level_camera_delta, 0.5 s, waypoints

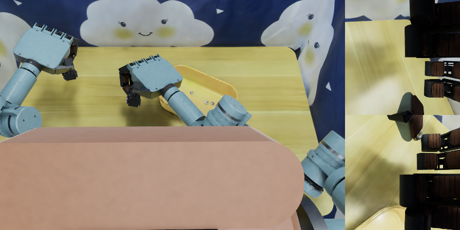R -111 701 411, -34 91 -23, 22 -16 -96, 8, tips -70 -82 99, -71 -103 107, -45 -104 99, -14 -82 62, 5 -92 53. L -290 678 498, -16 99 2, -10 -4 99, 18, tips -72 83 100, -69 107 104, -47 120 105, -12 82 60, 8 91 52. Camera 846, 1 90 44, 100 -1 0

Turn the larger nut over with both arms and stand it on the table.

R487524490521487484499t499500500i500500500r500500500l500500500 L500500500500500500502t500500500i500500500m500500500r500500501l500500501
